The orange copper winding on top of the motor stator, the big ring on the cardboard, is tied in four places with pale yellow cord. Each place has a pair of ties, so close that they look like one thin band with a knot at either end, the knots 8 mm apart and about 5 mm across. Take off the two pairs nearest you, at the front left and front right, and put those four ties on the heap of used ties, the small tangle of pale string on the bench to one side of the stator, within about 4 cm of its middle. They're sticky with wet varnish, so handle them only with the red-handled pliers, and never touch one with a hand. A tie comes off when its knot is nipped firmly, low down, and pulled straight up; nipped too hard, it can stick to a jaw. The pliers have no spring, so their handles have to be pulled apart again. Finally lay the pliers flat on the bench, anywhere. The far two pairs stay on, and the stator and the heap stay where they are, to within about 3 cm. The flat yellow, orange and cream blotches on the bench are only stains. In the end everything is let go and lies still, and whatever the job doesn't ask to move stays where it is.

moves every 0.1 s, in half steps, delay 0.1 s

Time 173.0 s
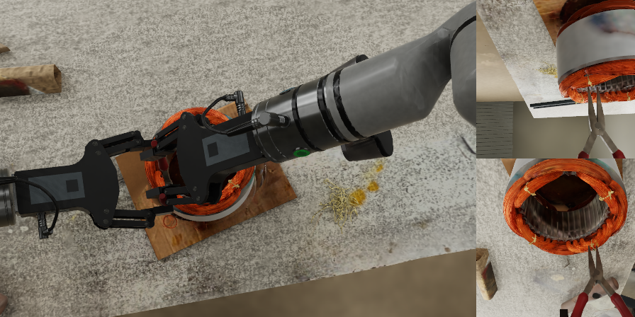C577 R477638279422562487518503402032e570622264 L479642280594529519481497598064e392627213

R500502500500500498508
R502502500500500500508
R502504500500502500508
R500502500500502500508
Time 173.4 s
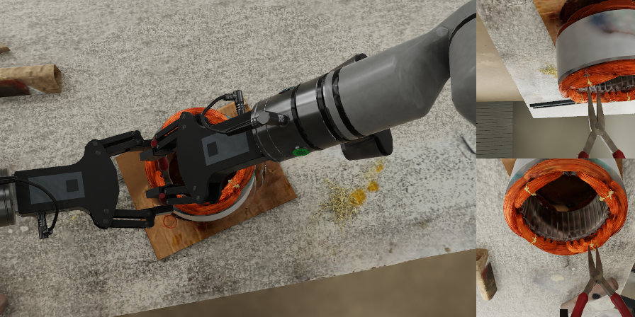C577 R477638279422562487518503402032e570622264 L479642280594529519481497598064e392627213

R500502502500500500508
R500504502500500500509
R500504502500500500508
R500502500500502498508
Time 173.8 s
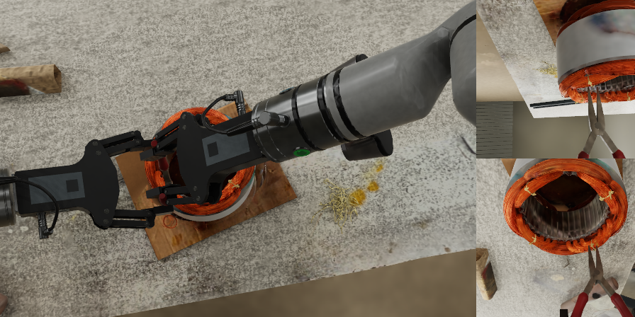C577 R477638279422562487519503402032e570622264 L479642280594529519481497598064e392627213

R500502500500502498508
R500502502500500500508
R500502502500500500508
R500502502500500500508
